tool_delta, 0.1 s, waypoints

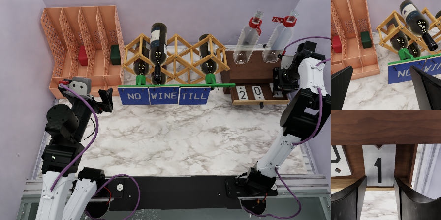R 503 831 559, 0 96 29, 100 0 -1, 39. L -218 601 419, 18 0 98, 98 0 -18, 86. Camera 941, 0 87 49, 100 0 0

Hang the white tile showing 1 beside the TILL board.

R499500468500502502461 L500500500500500500501
